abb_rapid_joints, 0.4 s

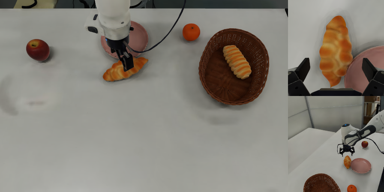R joints 10 6 -8 -123 0 128 57, 555 25 81, 0 -1 -100, -81 -58 0, 89. Camera 997 120 751, -42 0 -91, -6 100 3
MoveAbsJ [10.1,6.0,-7.7,-122.6,0.0,128.2,57.0], vmax, fine, tool0;
g_MoveTo 89.0;

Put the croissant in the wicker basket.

MoveAbsJ [9.6,8.1,-8.1,-122.3,1.1,129.5,58.0], vmax, fine, tool0;
g_MoveTo 88.7;
